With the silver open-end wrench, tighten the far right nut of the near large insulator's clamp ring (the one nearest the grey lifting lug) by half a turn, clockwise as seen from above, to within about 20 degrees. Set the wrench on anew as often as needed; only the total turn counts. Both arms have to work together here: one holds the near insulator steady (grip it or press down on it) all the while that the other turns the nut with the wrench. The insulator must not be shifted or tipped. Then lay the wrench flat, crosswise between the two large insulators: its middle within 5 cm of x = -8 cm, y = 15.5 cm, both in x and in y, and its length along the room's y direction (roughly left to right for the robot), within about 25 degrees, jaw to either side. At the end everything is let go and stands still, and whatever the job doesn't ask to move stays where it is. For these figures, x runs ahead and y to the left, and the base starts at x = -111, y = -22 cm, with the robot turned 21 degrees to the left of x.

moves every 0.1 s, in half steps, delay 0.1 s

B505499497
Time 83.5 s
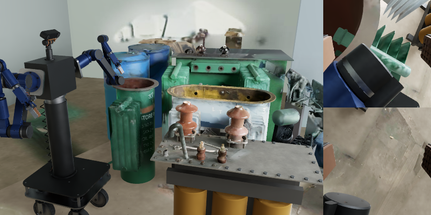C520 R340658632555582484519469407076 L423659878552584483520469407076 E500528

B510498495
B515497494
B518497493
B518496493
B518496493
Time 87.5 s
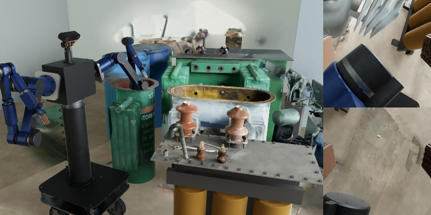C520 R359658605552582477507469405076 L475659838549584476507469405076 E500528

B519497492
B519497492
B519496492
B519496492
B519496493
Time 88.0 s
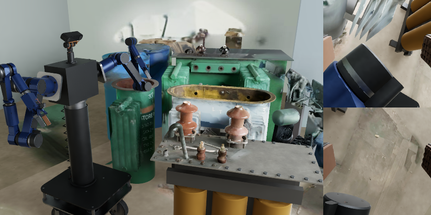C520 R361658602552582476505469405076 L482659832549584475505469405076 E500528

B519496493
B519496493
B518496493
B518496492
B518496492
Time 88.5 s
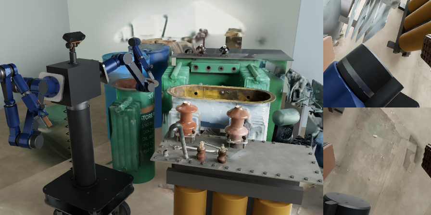C520 R363658598552582475503469405076 L488659826548584474504469405076 E500528

B519496492
B519496492
B519496493
B519496493
B519496493
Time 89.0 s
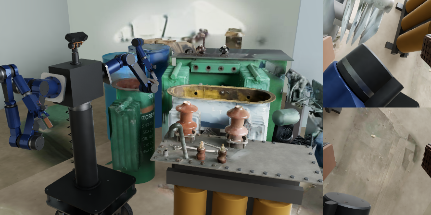C520 R365658594551582474501469405076 L494659820548584473502469405076 E500528

B519496493
B519496492
B518496492
B518496492
B518497492
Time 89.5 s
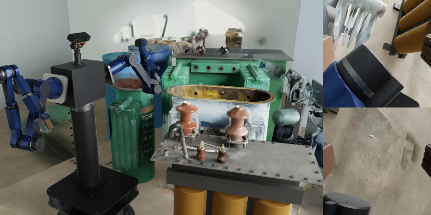C520 R367658590551582473500469405076 L500659813547584473500469405076 E500528

B519497493
B519497493
B519496493
B519496493
B519496492
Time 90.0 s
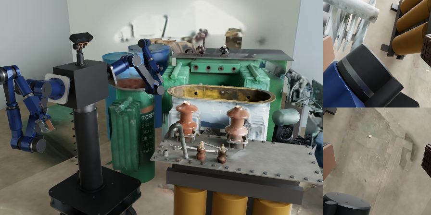C520 R369658586550582472498469405076 L506659807547584472498469405076 E500528

B519496492
B519496492
B519496492
B519496493
B519496493
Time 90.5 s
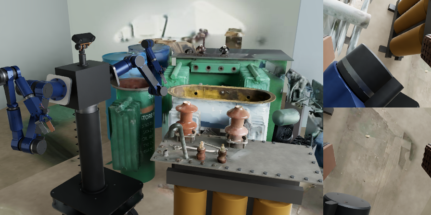C520 R371658582550582471496469405076 L512659800546584471497469405076 E500528

B518496493
B518496492
B518496493
B519496493
B519497492
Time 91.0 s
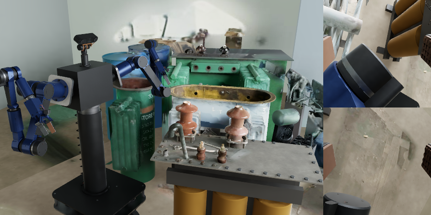C520 R373658578549582471495469405076 L518659794546584470495469405076 E500528

B519497492
B519497492
B519496493
B519496493
B519496493
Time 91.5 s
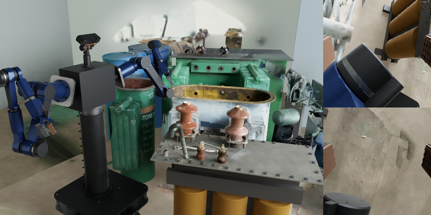C520 R375658574549582470493469405076 L523659787545584469493469405076 E500528

B519496493
B519496492
B519496492
B519496492
B518496492
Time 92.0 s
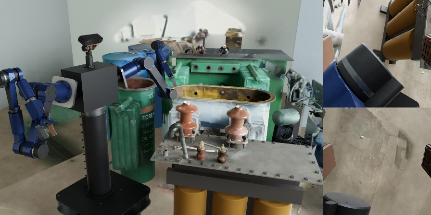C520 R376658570548582469491469405076 L528659781545584468492469405076 E500528

B518496493
B518496493
B519496493
B519497493
B519497492
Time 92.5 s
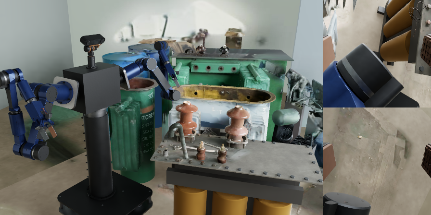C520 R378658566547582468489469405076 L534659774544584468490469406076 E500528

B519497492
B519496492
B519496493
B519496493
B519496493
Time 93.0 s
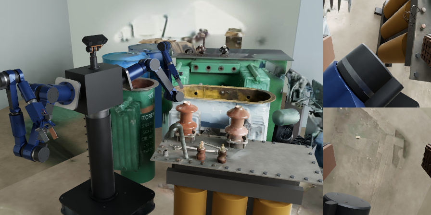C520 R380658562547582467488469406076 L540659767544584467488469406076 E500528

B519496493
B519496492
B519496492
B519496492
B519497493
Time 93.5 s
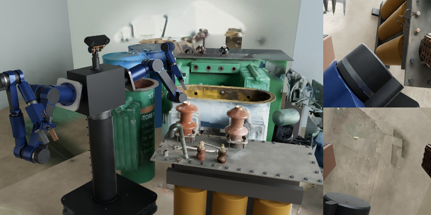C520 R381658557546582466486469406076 L545659759543584466486469406076 E500528

B519497493
B519497493
B519496493
B518496492
B518496492
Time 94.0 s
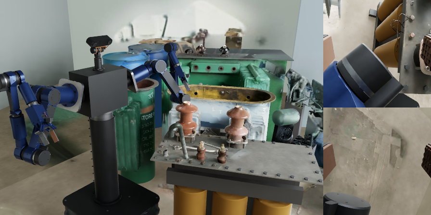C520 R383658553546582465484469406076 L550659752542584465485469406076 E500528

B518496492
B519496493
B519496493
B519496493
B519496493
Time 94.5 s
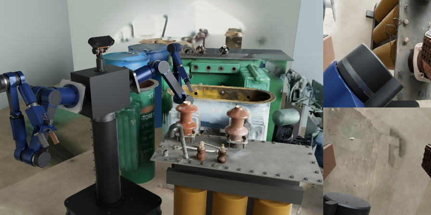C520 R384658549545582465483469406076 L554659745542584464483469407076 E500528

B519497492
B519497492
B519497492
B514497495
B509498497
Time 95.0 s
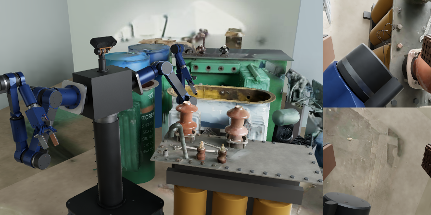C520 R385658545544582464481469407076 L559659738541584464481469407076 E500528

hold
hold
hold
E695566
E695566
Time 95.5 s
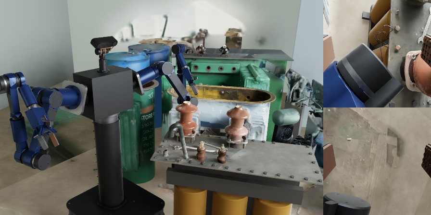C520 R386658544544582464481469407076 L560659736541584464481469407076 E504529

E652526
E581502
E522501
hold
hold
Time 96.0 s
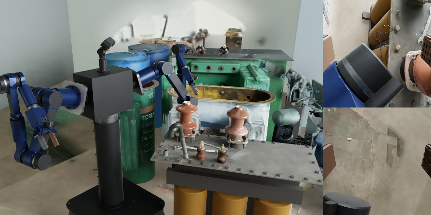C520 R386658544544582464481469407076 L560659736541584464481469407076 E539541

R516480499 L502500496
R534460498502498500500 L503498490502502502500
R544448503502494504500 L505496482504504504500
R556434504500494502500 L503500482508504505500
R572434526502490502500 L508498473510504505500
R584438548502488500500 L511494465510506505500
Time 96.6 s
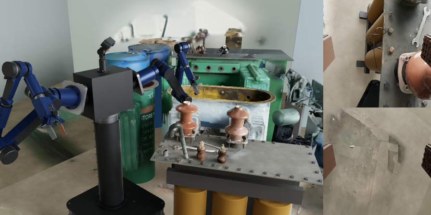C520 R398644545548581467482472406076 L563656729539584463479469407076 E539541

R596446571502486500500 L513494457513508507500
R605450588504484498500 L514490449513508507500
R608462600506482498500 L516488445513508507500
R611470608506482498500 L519486438513510507500
R615476622506480498500 L521486434515512507500
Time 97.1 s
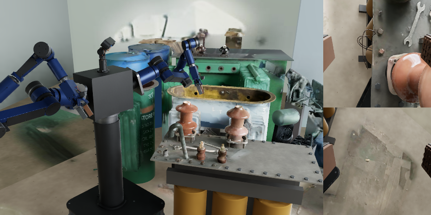C520 R426630567555581478494478403076 L567653716532589468474476407076 E539541

R620478631506478498500 L521484430514512505500
R623484637506478498500 L521482426514512505500
R623488641506478496500 L521482426515512507500
R621494639506478496500 L521482426514512505500
R616498634506480498500 L519482428512512505500
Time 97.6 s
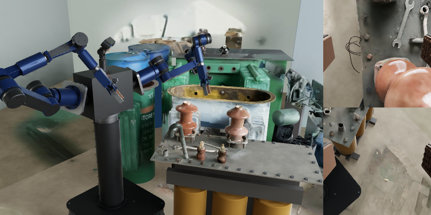C520 R459624603562578495511485402076 L573648697523594477466485407076 E539541

R618508633508480497500 L519484428512512505500
R618516633508480497500 L519484430512512503500
R616524632508480499500 L517484437512510503500
R616530634508480497500 L517486439512510503500
R612536630508480497500 L514488445510510503500
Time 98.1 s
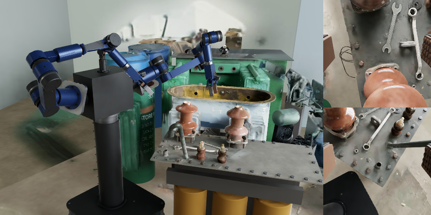C520 R488625635564576512527492404076 L578643680518597484458493410076 E539541

R606540624506480500500 L512488451508508501500
R597540613506484500500 L511490461508506501500
R590540607506484500500 L508494467506506502500
R582544602506484500500 L504496478
R578548598506486500500 L503498486502502500500
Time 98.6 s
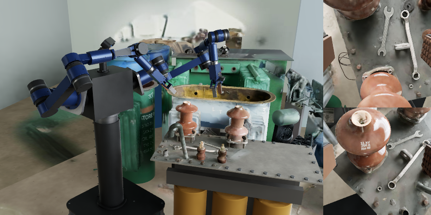C520 R519633669563573529544498410076 L581640668515598490451499413076 E539541

R562542578506490500500 L503498492
R545536559504492500500
R520520531
R503508510
hold
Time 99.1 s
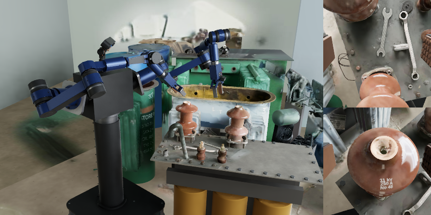C520 R531641684560571536551500414076 L582640666515598491450500413076 E539541

hold
R504504500500500500490 L494516498502502502495
R508506501500500500490 L486530497504504506495
R516510503500500500473 L477556494507510510487
R522516502500500500480 L469578490509512513490
R522520504500500500468 L465594493511512515483
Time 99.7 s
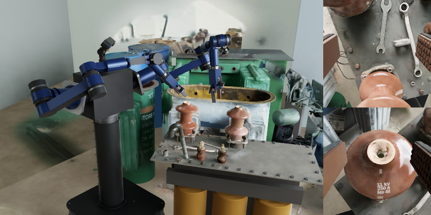C520 R534642684561571536551500414053 L579648665510599494446500416065 E539541

R522518504500500500481 L467604492511514515489
R518518505500500500480 L475604494511510515485
R514518505500500500492 L482602497511506513492
R510516505500500500495 L494602498509502511490
R506514504 L502604500509500511494
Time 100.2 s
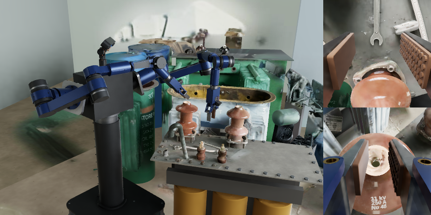C520 R539646685561571536550500414019 L572672663498600503439500421043 E539541

R504512504 L508606501509500511492
R502512504 L512606501509500509495
R502512502 L510594501507500508495
R502510502 L504576502504500506500
R502508502 L502558500
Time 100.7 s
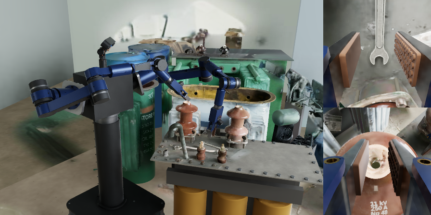C520 R540649686561571536551500414019 L574699663488599509438500421033 E539541

R502506500 L500544500
L500530502
L500520502
L500510500
hold
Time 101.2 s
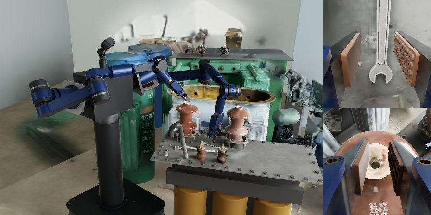C520 R541650686561571536550500414019 L575709663487599510439500421032 E539541

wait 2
L500502498
L500502496
L502502496
L502502496
L502502496500502500500
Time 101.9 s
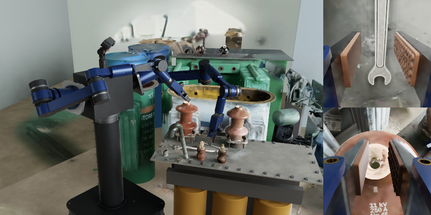C520 R541650686561571536550500414019 L575710662487599510439500421032 E539541

L502502496
L500502494
L500502494
L502502496
L502502498
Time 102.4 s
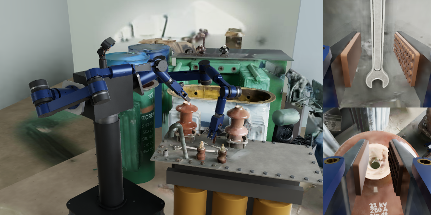C520 R541650686561571536550500414019 L575710661487599510438500421032 E539541

L500504498
L500506498
L500506500
L500504500
L500504500
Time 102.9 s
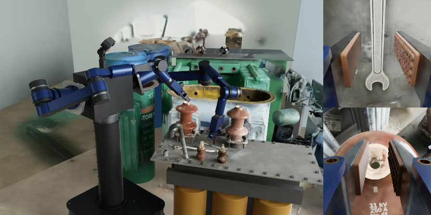C520 R541650686561571536550500414019 L575711661487599510438500421032 E539541

L500504500
hold
L500504500
L500506500
L498506500
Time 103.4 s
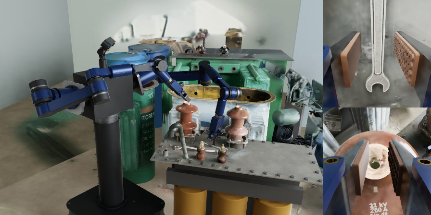C520 R541650686561571536550500414019 L575712661487599510438500421032 E539541

L500504500
L500504500
L500506500
L500500500
L500500500
L500500500
L500498500
L500496500
hold
L500500500500500500468
L500502500500500500468
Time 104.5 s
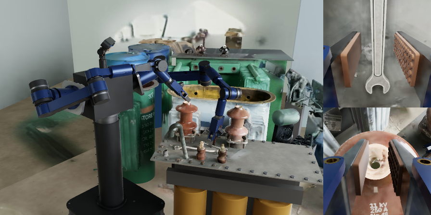C520 R541650686561571536551500414019 L575712661487599510438500421026 E539541

L500500498500500500481
L500500500500500500489
L498500500500500500489
L500500500500500500489
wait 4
R500502500
R500506500
R500508500
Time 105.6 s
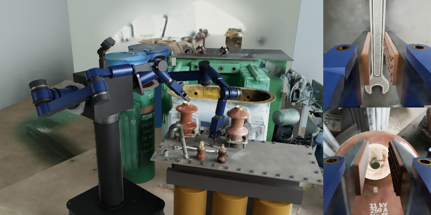C520 R541650686561571536551500414019 L576712661488599510438500422012 E539541

R500508500
R500504500
R500502500
R500504500
R500504500
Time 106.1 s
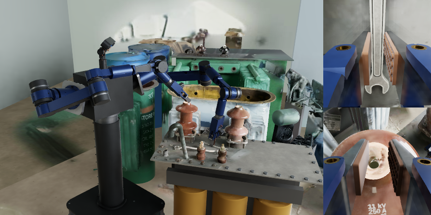C520 R541652686561571536551500414019 L576712661488599510438500422012 E539541

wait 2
R500502500
hold
L500494500
L500486502500496500490
R500502500 L502474504500492500490
L502466504500490500490
R500502500 L502464504500488500490
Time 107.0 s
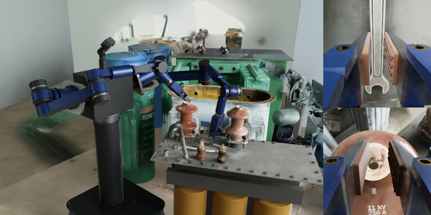C520 R541652686561570536551500414019 L576710662487599510440500420012 E539541

L504466506500486500490
L501468516500472498490
R500502500 L498470526500458498490
L492476533498450500490
L485482535498446500490
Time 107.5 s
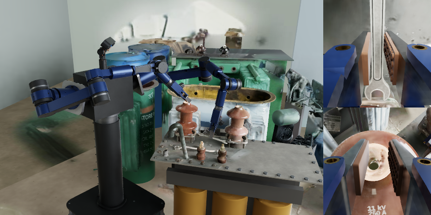C520 R541652686562570536551500414019 L575700666485599507465501406012 E539541

L485492535500454500490
L486500529500462500490
L486504521500472500490
R500502500 L487504517500480500490
L495502508500490500490
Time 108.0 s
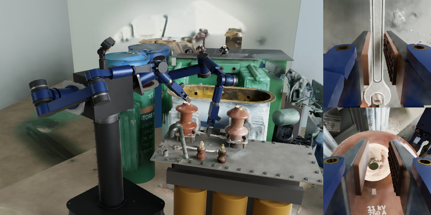C520 R541652686562570536551500414019 L571699673484599500501500400012 E539541

R498502500
hold
R500502500
hold
L498506496500494500490
L497510490500488500490
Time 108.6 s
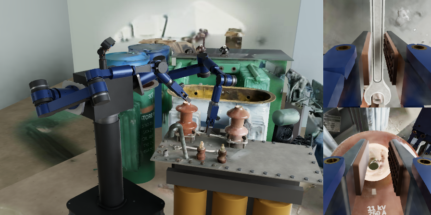C520 R541652686562570536551500414019 L570699673484599500505500400012 E539541

L497516486500482500490
R500504500 L497522482500480500490
L497530482500480500490
L497534484500480500490
L497530490500488500490
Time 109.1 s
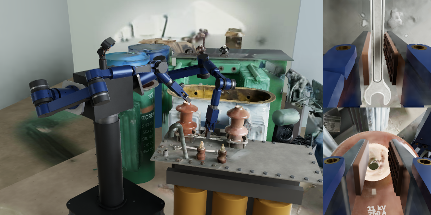C520 R542652686562570536551500414019 L569705669484599496522500403012 E539541

L498528496500494500490
L498522498
L500518500
L500514500
L500510502
